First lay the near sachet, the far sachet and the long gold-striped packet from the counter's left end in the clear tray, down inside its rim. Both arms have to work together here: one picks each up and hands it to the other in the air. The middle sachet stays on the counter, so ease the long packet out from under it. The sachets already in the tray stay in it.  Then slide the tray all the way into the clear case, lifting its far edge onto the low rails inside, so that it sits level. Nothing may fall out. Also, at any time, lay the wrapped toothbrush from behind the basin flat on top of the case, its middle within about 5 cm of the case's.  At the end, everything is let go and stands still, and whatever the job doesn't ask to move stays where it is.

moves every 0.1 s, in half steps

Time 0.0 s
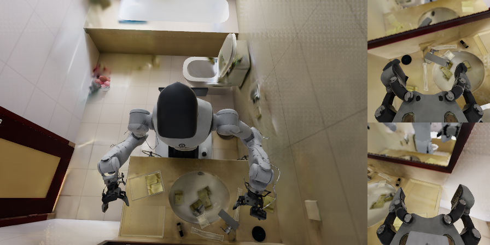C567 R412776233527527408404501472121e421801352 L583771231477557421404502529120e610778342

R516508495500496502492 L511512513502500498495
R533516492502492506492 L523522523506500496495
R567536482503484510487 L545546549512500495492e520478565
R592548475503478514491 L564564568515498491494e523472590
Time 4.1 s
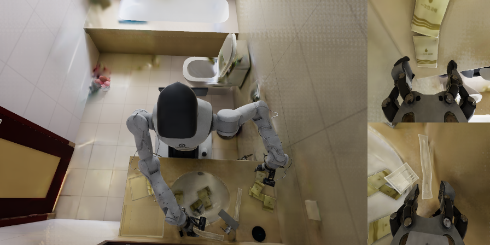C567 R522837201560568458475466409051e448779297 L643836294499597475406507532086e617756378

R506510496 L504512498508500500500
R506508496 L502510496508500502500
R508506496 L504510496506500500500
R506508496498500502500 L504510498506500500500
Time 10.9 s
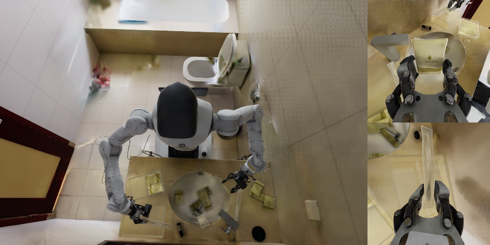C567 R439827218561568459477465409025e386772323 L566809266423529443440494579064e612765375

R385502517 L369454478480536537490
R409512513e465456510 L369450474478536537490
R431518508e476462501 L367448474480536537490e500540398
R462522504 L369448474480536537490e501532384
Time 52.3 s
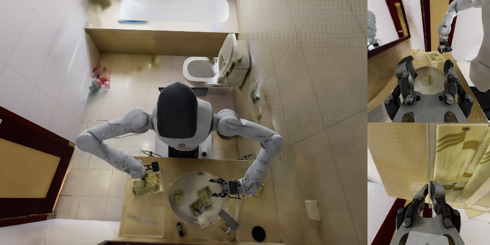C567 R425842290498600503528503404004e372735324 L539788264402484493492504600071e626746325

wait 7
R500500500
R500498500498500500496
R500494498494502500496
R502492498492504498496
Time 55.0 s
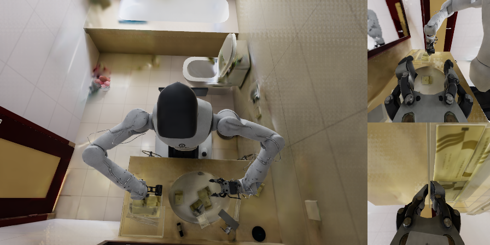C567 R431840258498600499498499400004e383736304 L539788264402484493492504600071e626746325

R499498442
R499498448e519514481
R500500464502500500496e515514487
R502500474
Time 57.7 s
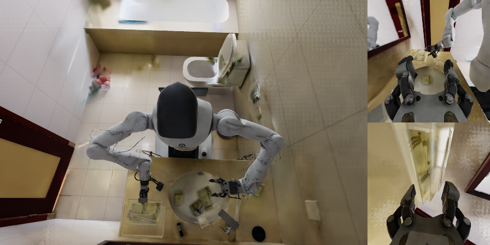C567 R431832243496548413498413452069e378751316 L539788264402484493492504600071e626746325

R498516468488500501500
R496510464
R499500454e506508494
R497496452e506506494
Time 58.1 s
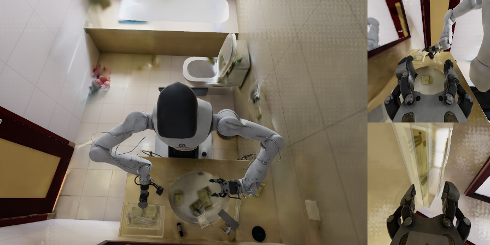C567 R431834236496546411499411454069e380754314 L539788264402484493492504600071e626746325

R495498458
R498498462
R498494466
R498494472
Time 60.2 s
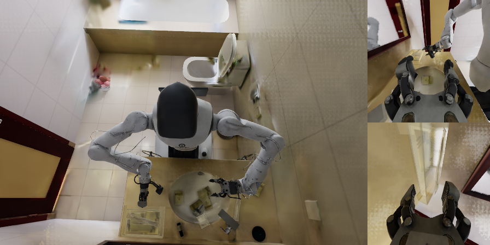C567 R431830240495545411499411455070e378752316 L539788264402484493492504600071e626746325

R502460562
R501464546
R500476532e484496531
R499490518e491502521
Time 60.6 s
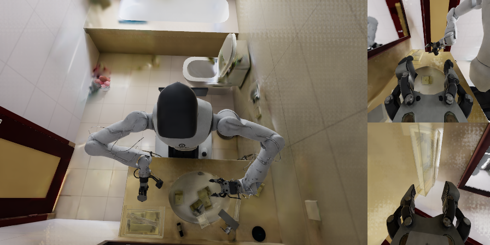C567 R431823247496545411499411455070e375750322 L539788264402484493492504600071e626746325

R499500510
R500504506
R500502504
R500502504
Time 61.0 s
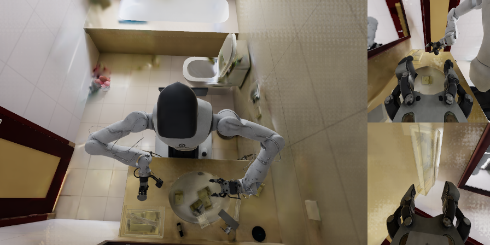C567 R431823248496545411499411455070e374750323 L539788264402484493492504600071e626746325

R500502504
hold
hold
hold
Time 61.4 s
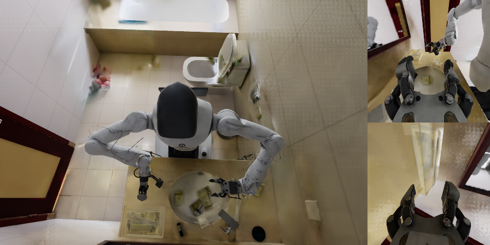C567 R431823248496546411499411454070e374750323 L539788264402484493492504600071e626746325

hold
hold
hold
hold
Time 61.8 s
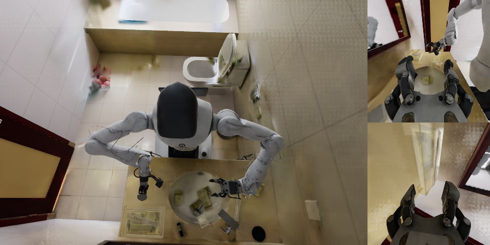C567 R431823248496546411499411454070e374750323 L539788264402484493492504600071e626746325

hold
hold
hold
hold
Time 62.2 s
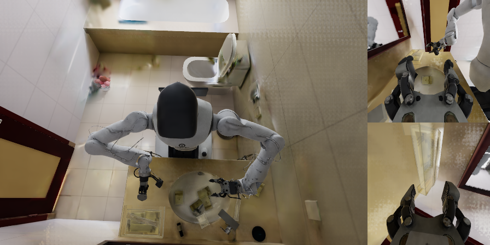C567 R431823248496546411499411454070e374750323 L539788264402484493492504600071e626746325

done
